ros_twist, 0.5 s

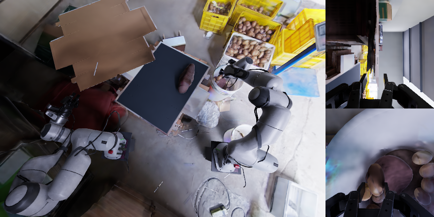R 744 -485 292, 15 20 -97, -36 -90 -24, 44. L 299 724 623, 94 -35 3, -3 0 100, 40. Camera 24 10 1466, 26 6 -96, 10 -99 -4

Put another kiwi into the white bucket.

right_twist: {linear: {x: 0.002, y: 0.000, z: -0.001}, angular: {x: 0.01, y: 0.01, z: 0.00}}
right_gripper: {position: 0.045}
left_twist: {linear: {x: 0.000, y: 0.000, z: 0.000}, angular: {x: 0.00, y: 0.00, z: 0.00}}
left_gripper: {position: 0.040}
